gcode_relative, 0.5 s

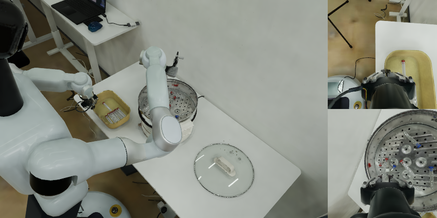R 627 77 224, 35 19 -92, -82 -41 -40, 21. L 336 350 47, 15 25 -96, 99 -2 15, 4. Camera 6 -626 1153, 43 49 -76, 75 -67 0

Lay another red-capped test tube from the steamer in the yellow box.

T1 G91 G1 X11.7 Y-6.3 Z-17.9 A-0.6 B1.3 C-7.8 S19.2
T2 G91 G1 X0.0 Y0.0 Z0.0 A0.0 B0.0 C0.0 S0.0
